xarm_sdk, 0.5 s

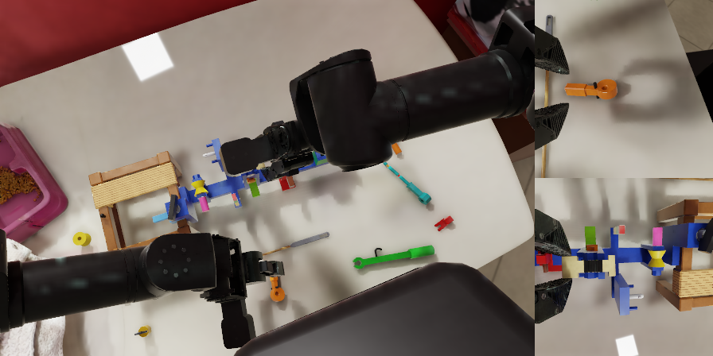R 381 -37 189, 20 25 -95, 98 -3 20, 25. L 174 29 62, -14 -30 -94, 15 94 -32, 36. Camera 168 29 942, 23 -8 -97, -33 -94 0
right.set_servo_cartesian([381.5, -36.8, 188.6, 168.0, -14.7, 91.1])
right.set_gripper_position(228)
left.set_servo_cartesian([174.5, 28.7, 62.0, -161.5, -5.2, 169.2])
left.set_gripper_position(323)

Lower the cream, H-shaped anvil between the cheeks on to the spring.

right.set_servo_cartesian([385.8, -38.2, 182.2, 181.1, -14.9, 88.1])
right.set_gripper_position(0)
left.set_servo_cartesian([174.5, 28.7, 62.0, -161.4, -5.2, 169.2])
left.set_gripper_position(333)
